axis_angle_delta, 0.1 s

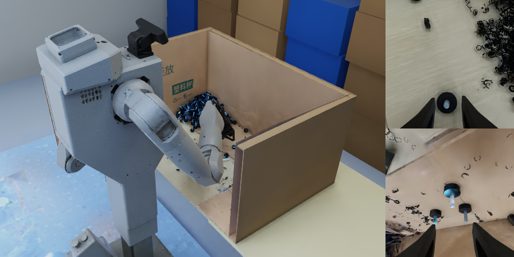R 610 31 71, 44 -24 -87, 47 88 0, 39. L 361 290 28, 58 -22 -79, -35 -94 0, 29. Camera -571 -1246 1305, 49 67 -56, 81 -59 0

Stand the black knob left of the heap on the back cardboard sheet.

right position: 0.0 0.0 0.0; gripper: 3.9
left position: 0.3 0.1 -0.3; rotation: 0.97 0.14 0.17 0.4; gripper: 0.0
